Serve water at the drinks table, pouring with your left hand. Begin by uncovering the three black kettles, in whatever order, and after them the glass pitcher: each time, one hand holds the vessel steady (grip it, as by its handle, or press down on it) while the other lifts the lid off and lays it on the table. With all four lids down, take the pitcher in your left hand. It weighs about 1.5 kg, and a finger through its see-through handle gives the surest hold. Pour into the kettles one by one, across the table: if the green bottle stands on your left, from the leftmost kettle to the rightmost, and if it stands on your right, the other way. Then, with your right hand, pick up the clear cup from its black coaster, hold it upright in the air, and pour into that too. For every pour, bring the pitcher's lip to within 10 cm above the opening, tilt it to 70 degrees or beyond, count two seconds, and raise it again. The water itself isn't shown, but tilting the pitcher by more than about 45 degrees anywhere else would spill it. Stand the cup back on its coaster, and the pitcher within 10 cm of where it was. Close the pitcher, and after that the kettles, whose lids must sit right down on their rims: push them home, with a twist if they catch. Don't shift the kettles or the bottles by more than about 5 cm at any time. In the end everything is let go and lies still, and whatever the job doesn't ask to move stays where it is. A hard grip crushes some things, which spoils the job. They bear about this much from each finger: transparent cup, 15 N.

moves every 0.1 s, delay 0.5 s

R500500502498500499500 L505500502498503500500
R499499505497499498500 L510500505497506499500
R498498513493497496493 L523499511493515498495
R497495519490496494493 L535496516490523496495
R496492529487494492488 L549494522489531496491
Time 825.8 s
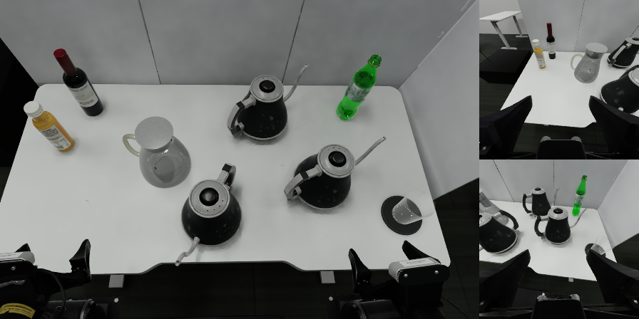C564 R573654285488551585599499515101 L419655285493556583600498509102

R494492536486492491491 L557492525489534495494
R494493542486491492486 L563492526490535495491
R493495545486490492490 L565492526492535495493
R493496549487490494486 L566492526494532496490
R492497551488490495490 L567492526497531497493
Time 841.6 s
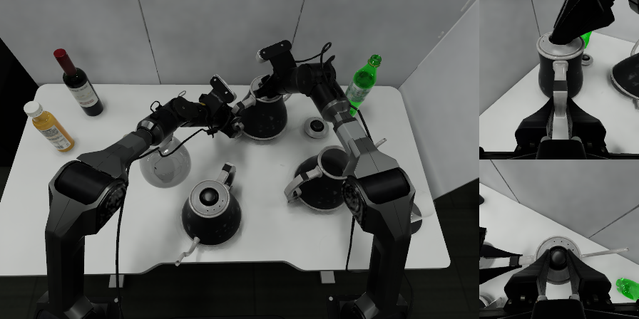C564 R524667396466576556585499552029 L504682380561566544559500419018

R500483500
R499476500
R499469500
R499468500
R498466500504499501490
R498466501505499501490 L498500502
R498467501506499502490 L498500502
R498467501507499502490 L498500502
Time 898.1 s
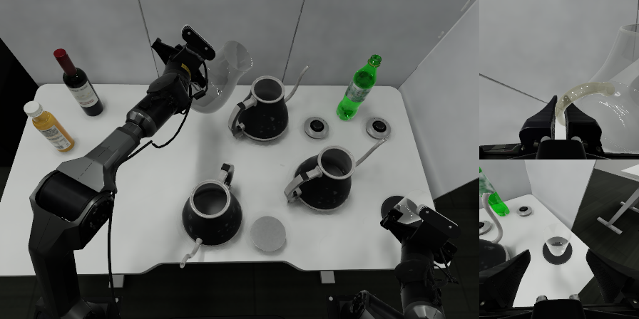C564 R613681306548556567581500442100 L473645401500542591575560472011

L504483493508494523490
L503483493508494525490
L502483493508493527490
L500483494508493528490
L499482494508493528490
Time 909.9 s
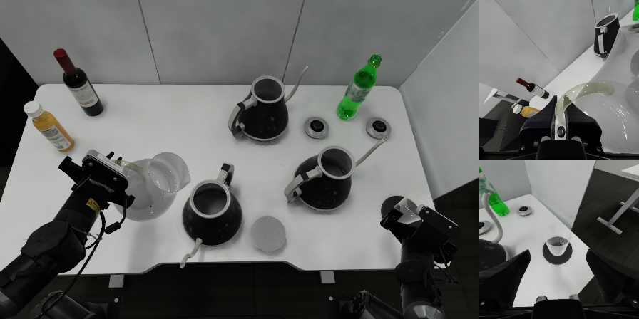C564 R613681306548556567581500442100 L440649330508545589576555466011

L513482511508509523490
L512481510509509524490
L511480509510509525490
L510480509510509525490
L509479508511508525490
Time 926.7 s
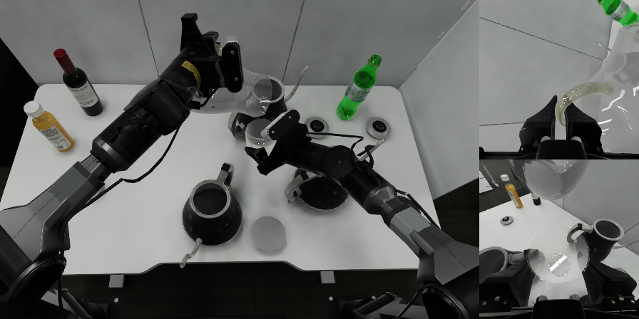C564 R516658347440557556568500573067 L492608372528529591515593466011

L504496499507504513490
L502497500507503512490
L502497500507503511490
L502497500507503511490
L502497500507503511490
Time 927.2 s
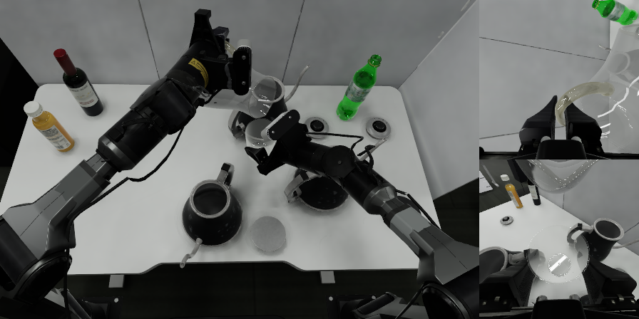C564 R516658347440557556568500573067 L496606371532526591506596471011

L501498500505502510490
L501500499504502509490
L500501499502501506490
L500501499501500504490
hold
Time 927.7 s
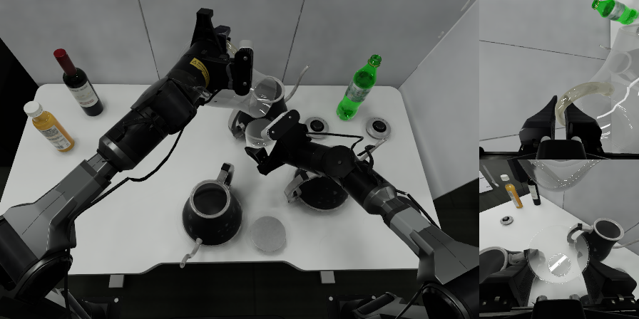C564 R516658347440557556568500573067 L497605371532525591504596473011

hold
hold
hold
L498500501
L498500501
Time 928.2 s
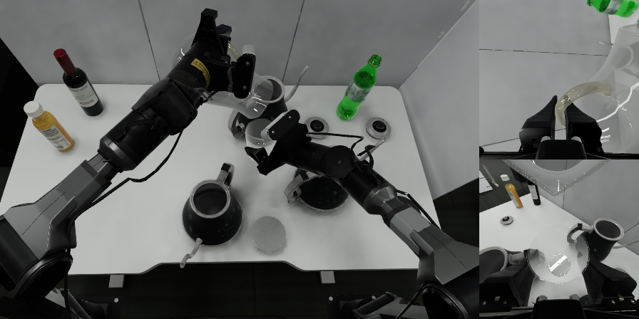C564 R516658347440557556568500573067 L497605371533523592496597477011

hold
hold
hold
hold
hold
hold
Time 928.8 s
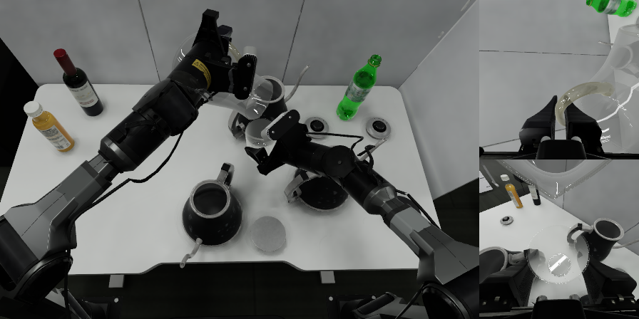C564 R516658347440557556568500573067 L498605371532524592495597477011

hold
hold
hold
hold
hold
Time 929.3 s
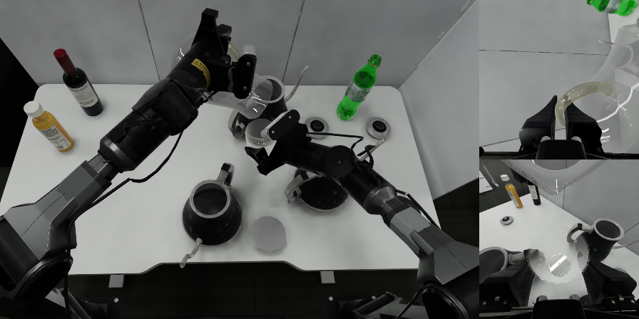C564 R516658347440557556568500573067 L497604371532523592495597477011

hold
L499501500499500499490
L498502501499500498490
L495505502497499496490
L492507503495497494490
L488510503493496491490
L485513503491495488490
L481517502489494486490
L480517502487493483490
L479517501487492481490
L479517500487492480490
L479518499487492479490
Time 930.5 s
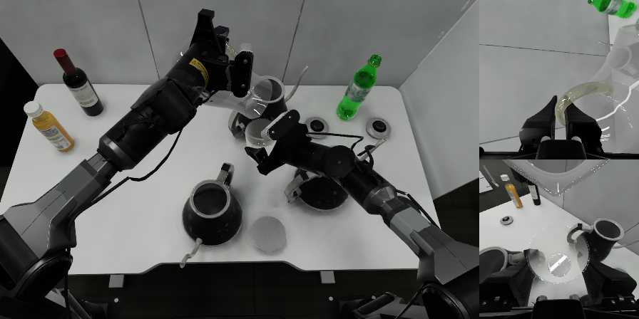C564 R516658347440557556568500573067 L496606372531526592500596473011

L481518498487492478490
L483518497487493476490
L485517496488493474490
L484515496489492473490
L483514496489492472490
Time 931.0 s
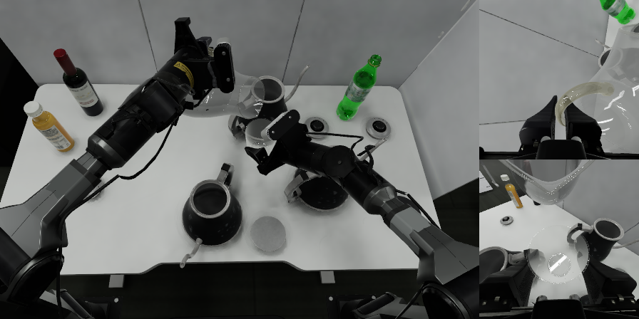C564 R516658347440557556568500573067 L487614374526535590519590460011

L481513496490491471490
L479512495490490470490
L477512495491489470490
L476512496491489470490
R504498501 L474514498493488471490
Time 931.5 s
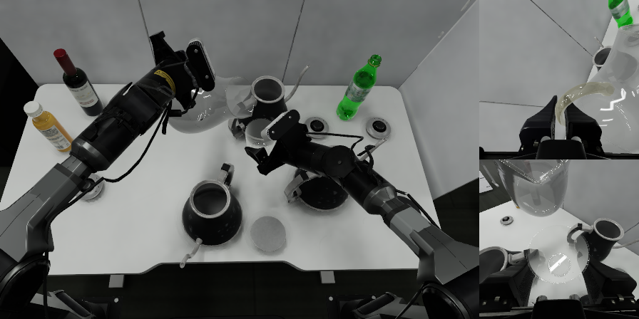C564 R516658347440557556568500573067 L478623373524543587540578451011

R508497501500502499500 L473517500495487473490
R520492501499504499500 L473521503497487477490
R531486502498507499500 L472525505498488480490
R546480502498511500500 L475526506500491485490
R555476501498515500500 L477525507501492488490
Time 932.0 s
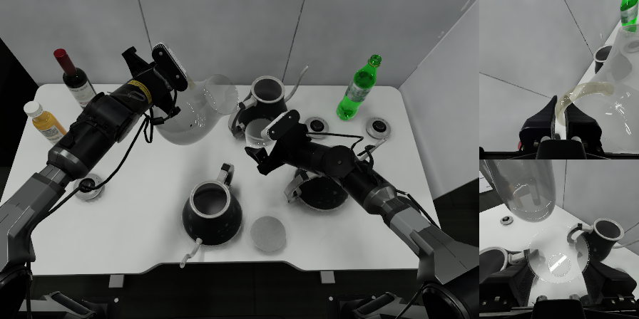C564 R516658347440557556568500573067 L468629371523547585557564449011

R562476500498519500500 L481523506501495489490
R565477499499521501500 L484523506501496488490
R567481498499523500500 L487524505500498487490
R568485496499524501500 L488526505499499486490
R569493494499526501500 L489527503497500486490
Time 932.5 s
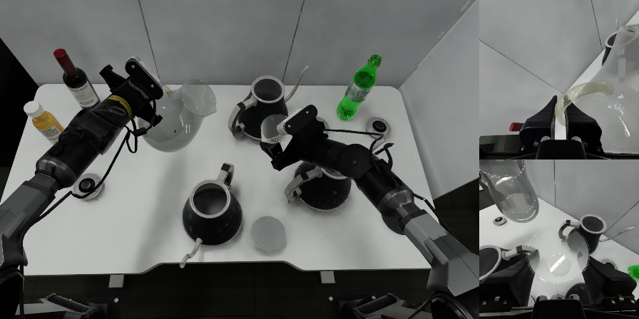C564 R525655348445558559573500568067 L454639371518547586568558455011

R569499492499527501500 L490526501496502485490
R569506489499528501500 L491525498495503483490
R570509489500528501500 L492525496494503481490
R567517487500527500500 L492525495492502478490
R565524485500526500500 L491526494490500476490
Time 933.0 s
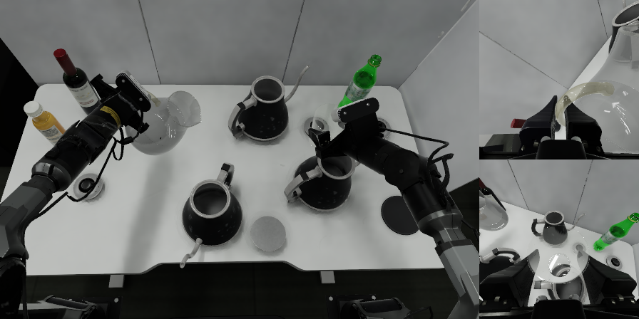C564 R552645349465558573590500544067 L446648373516544588563564456011

R559534481499525500500 L490526493487498474490
R556539479499524500500 L489525493486496473490
R551543477500522500500 L489526493484494470490
R548545476500521500500 L489526493484492468490
R544547474500521500500 L490525494482490465490
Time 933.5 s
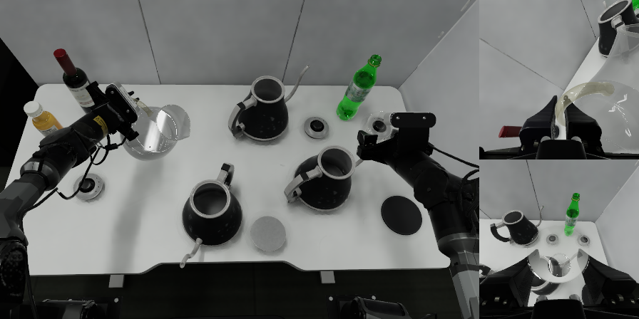C564 R583647345497558581600501503067 L442656372531544585556563447011

R542549472500521500500 L491524495481487464490
R538551470500521500500 L492522497481485463490
R535551469501521501500 L493520498482484463490
R528547473501518500500 L494520500483483465490
R522543477501515500500 L494521501484483467490
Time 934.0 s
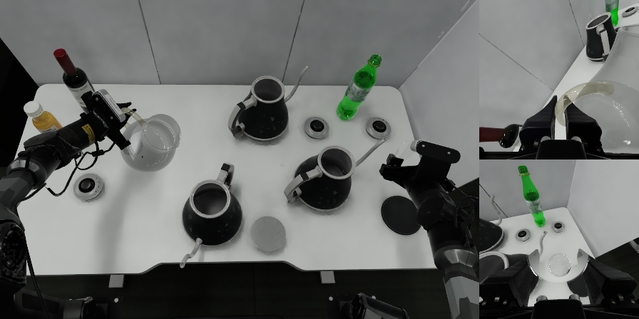C564 R603662336521560577596501474067 L439662369543546578558552437011

R513535486501508499500 L494522502486483471490
R506530491501505500500 L494524502488484474490
R502523496 L494521502489486477490
R500519496 L495517502489486478490
R500515496 L495512501489486478490
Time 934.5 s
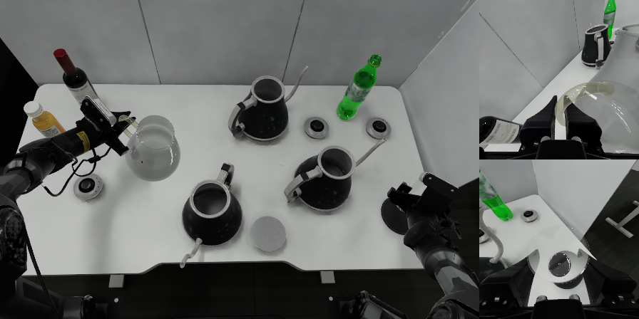C564 R618684324542561567584501446067 L438668367552545573567531433011

R499513495 L496508501490486477490
R499509495 L496507501490486477490
R499506495 L496508500489486477490
R499504495 L497508500489486477490
R499504495 L497505501490487479490
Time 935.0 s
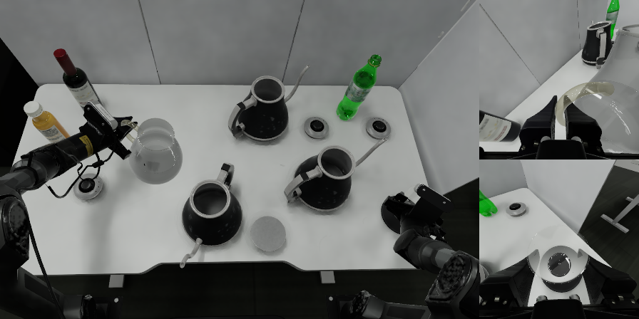C564 R621695322546560565581501442067 L437674367552545573569527433011

R499504496 L497500503493489483490
R499502497 L497495504495491486490
R499502498 L498494504497494489490
R500502498 L498495503498496493490
R500502499499500500514 L499498501499498496490
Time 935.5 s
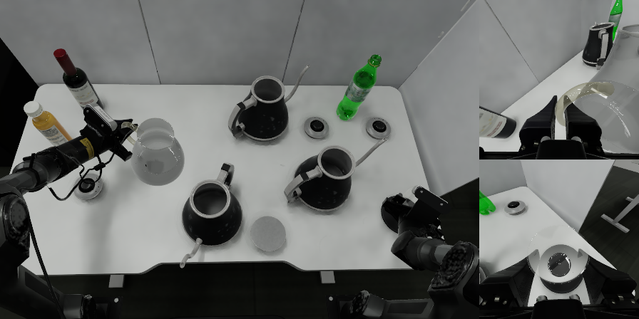C564 R621697322547559566581501441067 L437676367552545573574520435011

R500502499499500500508
hold
hold
hold
hold
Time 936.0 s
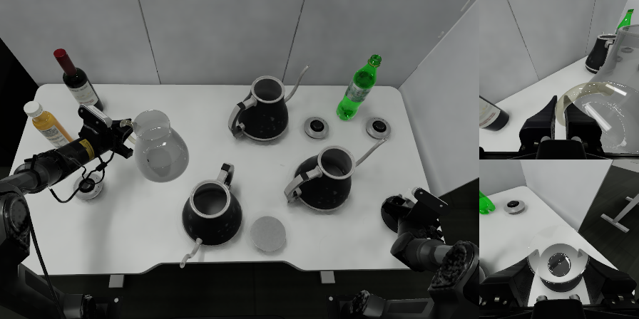C564 R621697321547559565581501441070 L436676368551542575581507441011

hold
R500500500500499500513
R500500500500499500513
R500500500500500500507
hold
hold
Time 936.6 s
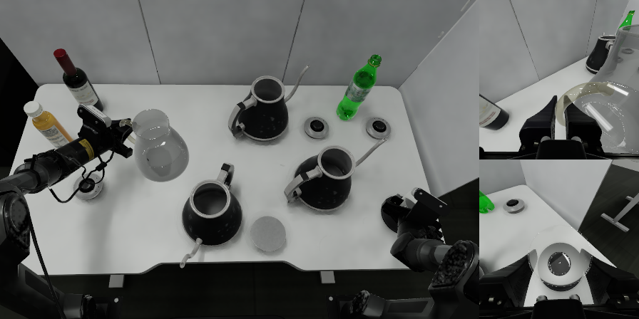C564 R621697321547560565581501441076 L436676368551542575581507442011

hold
R500500500500500500512
R500500500500500500512
R500500500500500500506
hold
hold
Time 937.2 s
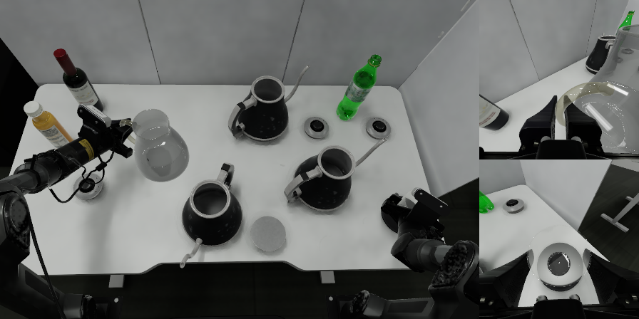C564 R621697321547560565581501441088 L436676368551542575581507442011

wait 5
R498497497 L500502500
R496494495 L500504501
R493488490 L500509501
R491484487 L500514501
R489483485 L500517501
R488482484 L500518501
R488481483 L500517500
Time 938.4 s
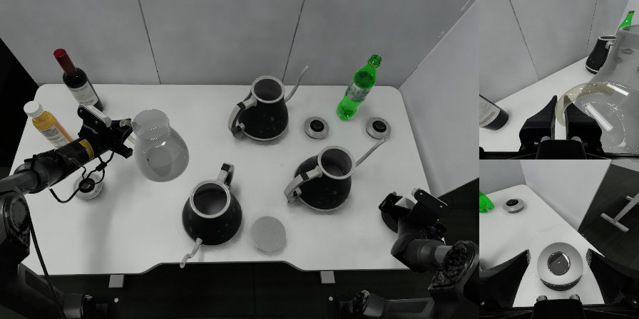C564 R621697321547560565581501441100 L436676368551542575581506442011

R488481482 L501515500
R480487484502501507500 L502513500
R472492485505502513500 L502512500
R456503492503495516500 L503509499
R443511497500487516500 L503507498
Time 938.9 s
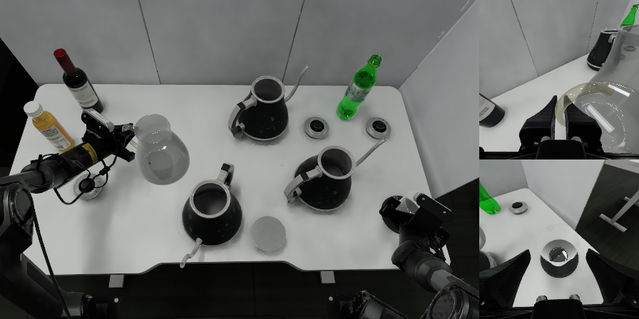C564 R617690315547559565581501441100 L436683368550543575581505442011

R435515501495476510500 L504504498
R433516502492469505500 L504504497
R432514502492466503500 L503505496
R432512501492466503500 L503505496
R432510498493470506500 L503506495499502502490
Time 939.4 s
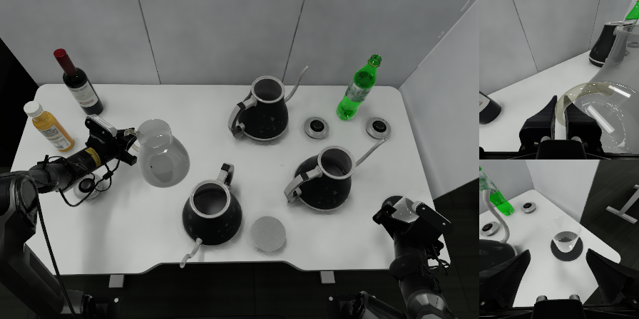C564 R606687310538562568581514442100 L435688368550542576582505443011

R432508497493474508500 L503507495499502502490
R433503496493477509500 L503507495499502503490
R433499497494479509500 L503508494498502503490
R433495497498475504500 L503509494498502503490
R434493497502471499500 L503509494498502503490
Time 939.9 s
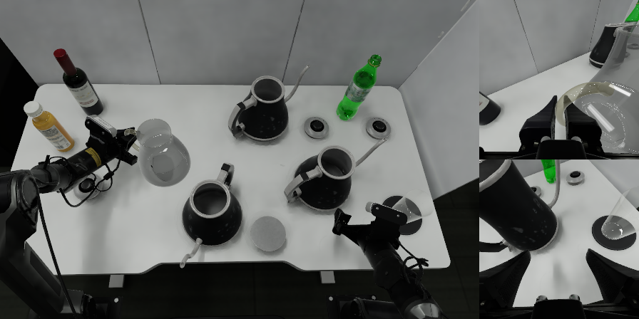C564 R578693311501571570596518480100 L435688369550541576582505443011

R438491498509466494500 L502509494498502503490
R441489498514463491500 L502509494498502503490
R448489498517463490500 L502509494498502503490
R455490498518465490500 L503509494498502503490
R466491499515474493500 L502509494498502503490
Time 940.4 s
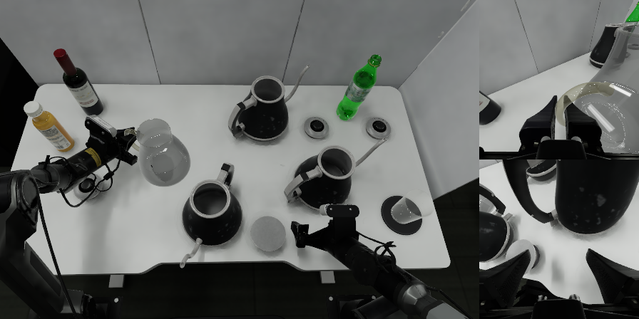C564 R553696308473576559596526511100 L435688369550541577583505444011

R475492500512482496500 L502509495498502503490
R485493502508490499500 L502508495498502503490
R491493504505495500500 L502508496498502503490
R494493504503498501500 L501508496498502503490
R495494504 L501507496499502502490
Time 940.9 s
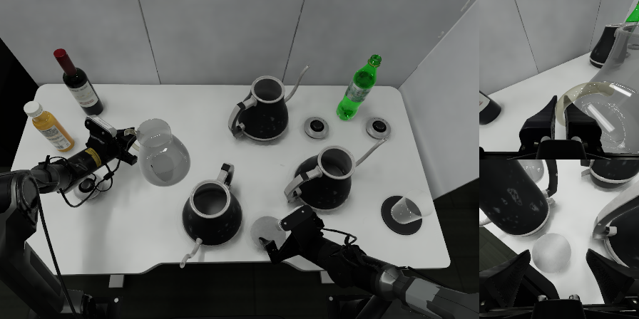C564 R529695305454574549578507562100 L435688369550541577583505444011

R495494504 L501507497
R495494504 L500506497
R496495503 L500506498
R497497502 L500506498
R498498501 L499506498
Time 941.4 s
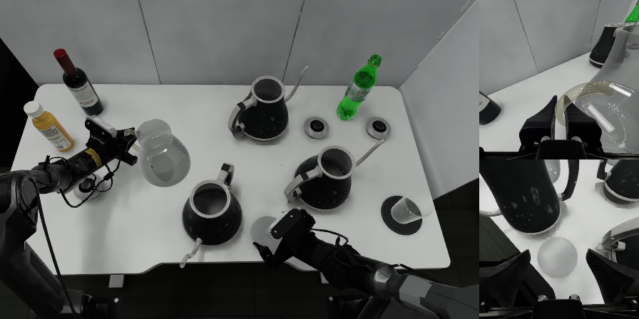C564 R526694304451573548571500571100 L435688369550541577582505444011

L499505498
L499505499
L499505499
L499505499
L499504499
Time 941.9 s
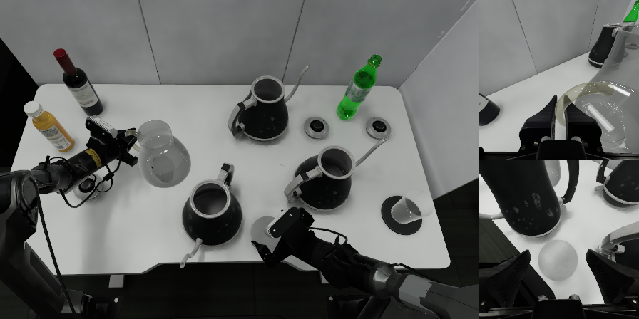C564 R525693305450572549570500571100 L436688368551541576582505443011

L499504499
L499504499
L499504499
L499504499
L499504499
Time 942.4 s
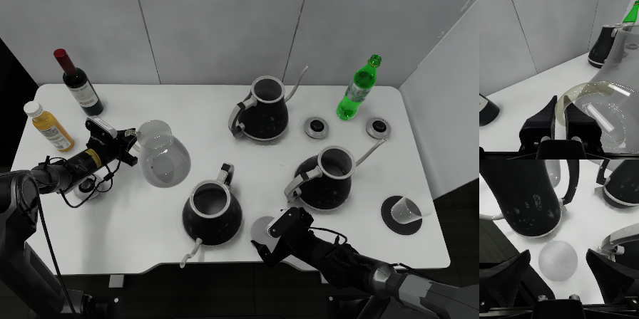C564 R524693305450571549570500571100 L436688368551540576582505443011

L499504499
L499503499
L499503499
L499503499
L499503499
L499503499
L499503499
L499503499
L500502500
L500502500
L499502499
L499502500
R500503500 L499502500499499501520
R500506500501500501500 L499502500499500501520
R499514500502500502500 L499502500499500501514
R500522498502500503500
R501525496 L500497502
R502524496 L500497502
R502519496 L497494497
R503515495 L494492492
R503510495 L487487481
R504507495 L481482473
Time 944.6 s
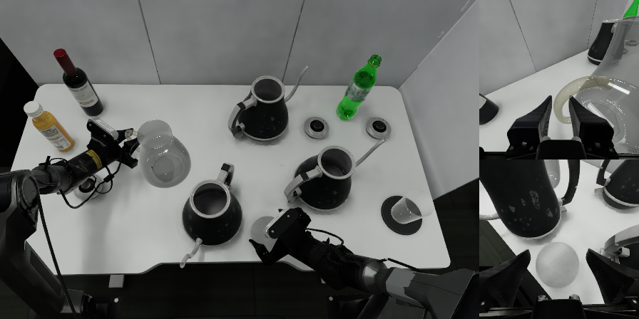C564 R523697307449568552570499571100 L436690368551542575581506442029

R504505495 L479484472499498501500
R504505495 L481487475498497503500
R505505494 L477499483493491507500
R505505495 L472510489488486512500
R504504496 L465517493483477512506
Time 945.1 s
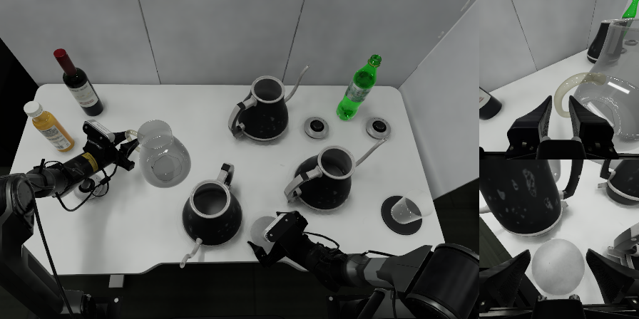C564 R523702307448567553570499571100 L433688364550543575581506442029

R502502498 L463518494480470509506
R501501499 L464515493480465504506
L465513491481461501500
L467509488483459498500
L469505487485458496500
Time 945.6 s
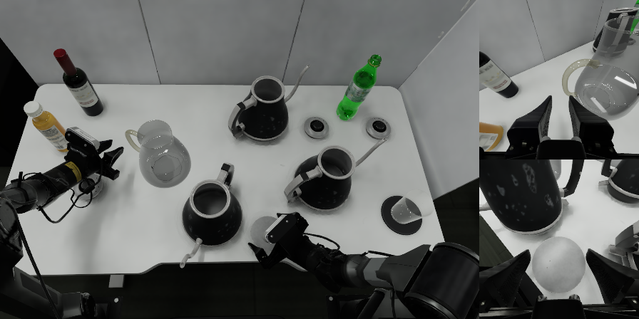C564 R523703306448568552570500571100 L423687356537554575586510450031

R500500500500500499460 L473502483486457494500
R500500500500500499460 L477500480487456493500
R500500500500500500460 L482500477488455491506
R501500500500500500460 L486500474489454490506
R500498500500500500460 L493502476491457489500
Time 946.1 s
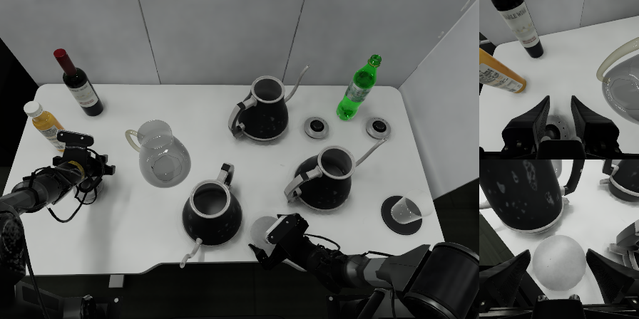C564 R524703305448568551570500571100 L410695352498577564600508494037

R500495500 L497504478493461489500
R500488500 L501504484496471491500
R500481500 L502504488497480493500
R498476502 L502502494498489496500
R496473504 L501500498499495498500
